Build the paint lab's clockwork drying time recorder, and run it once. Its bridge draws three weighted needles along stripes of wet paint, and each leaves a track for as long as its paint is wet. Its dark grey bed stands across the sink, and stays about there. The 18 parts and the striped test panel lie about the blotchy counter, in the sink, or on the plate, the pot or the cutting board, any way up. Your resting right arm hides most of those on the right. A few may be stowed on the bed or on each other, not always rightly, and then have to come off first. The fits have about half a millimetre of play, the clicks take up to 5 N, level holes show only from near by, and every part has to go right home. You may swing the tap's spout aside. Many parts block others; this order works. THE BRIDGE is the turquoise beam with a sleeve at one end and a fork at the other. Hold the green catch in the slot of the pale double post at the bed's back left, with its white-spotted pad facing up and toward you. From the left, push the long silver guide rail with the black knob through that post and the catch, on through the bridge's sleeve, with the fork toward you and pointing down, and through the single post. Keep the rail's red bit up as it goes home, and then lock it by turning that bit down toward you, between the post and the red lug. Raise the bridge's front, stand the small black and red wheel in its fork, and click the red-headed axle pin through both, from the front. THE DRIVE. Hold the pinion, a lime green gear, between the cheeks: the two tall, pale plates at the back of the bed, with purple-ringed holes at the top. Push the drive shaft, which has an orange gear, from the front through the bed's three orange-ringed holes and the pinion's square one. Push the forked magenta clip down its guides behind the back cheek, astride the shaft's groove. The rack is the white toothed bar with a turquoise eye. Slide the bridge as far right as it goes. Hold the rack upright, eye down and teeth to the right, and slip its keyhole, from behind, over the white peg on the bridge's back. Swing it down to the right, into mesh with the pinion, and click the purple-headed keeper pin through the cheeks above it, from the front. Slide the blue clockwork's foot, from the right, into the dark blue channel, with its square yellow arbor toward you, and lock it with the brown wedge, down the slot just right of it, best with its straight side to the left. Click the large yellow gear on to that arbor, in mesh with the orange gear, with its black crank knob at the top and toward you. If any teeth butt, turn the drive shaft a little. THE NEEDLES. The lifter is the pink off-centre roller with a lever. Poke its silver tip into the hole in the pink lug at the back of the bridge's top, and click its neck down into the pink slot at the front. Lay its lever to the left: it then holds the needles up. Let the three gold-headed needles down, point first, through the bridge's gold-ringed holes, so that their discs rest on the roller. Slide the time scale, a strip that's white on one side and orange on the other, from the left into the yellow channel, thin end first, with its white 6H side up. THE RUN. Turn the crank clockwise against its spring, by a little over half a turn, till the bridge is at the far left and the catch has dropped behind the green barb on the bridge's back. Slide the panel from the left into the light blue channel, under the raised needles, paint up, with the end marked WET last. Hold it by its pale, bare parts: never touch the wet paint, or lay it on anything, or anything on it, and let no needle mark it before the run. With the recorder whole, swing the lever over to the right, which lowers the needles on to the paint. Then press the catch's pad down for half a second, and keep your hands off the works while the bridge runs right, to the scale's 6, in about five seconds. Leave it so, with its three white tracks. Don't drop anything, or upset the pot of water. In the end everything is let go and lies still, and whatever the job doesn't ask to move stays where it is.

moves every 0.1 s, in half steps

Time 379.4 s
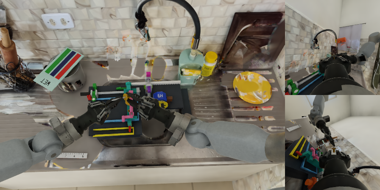C562 R481682350412489546529410534024e600623280 L480678346582490556555488417005e353639258

R500500500500498502477
R500500500500498502477
R500500500500500500486
R500502500500500500491
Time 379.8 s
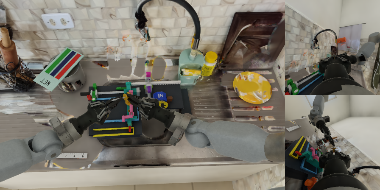C562 R481682350412489546529410534011e600623280 L480678346582490556555488417005e353639258

R502500498500500500491
R502500498500500500491
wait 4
L500500500500500500514
L500500502500500500509
L500502502500500500506
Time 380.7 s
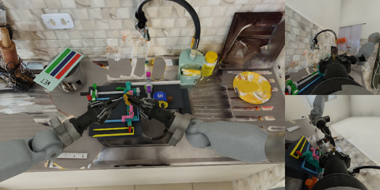C562 R481682350412489546529410534011e600623280 L480678346582489556555488417013e353639258

hold
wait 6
L491502494
L481502487
L459506473
